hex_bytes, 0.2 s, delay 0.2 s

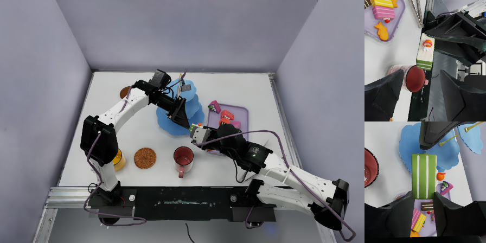R 104 726 384, -61 47 64, 32 -60 73, 30. L 30 707 419, 88 38 -29, 12 -77 -63, 64. Camera 933, 2 86 52, 100 -2 0

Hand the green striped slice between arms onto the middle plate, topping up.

800800800800800800FFF81580386D7FA8058104F8
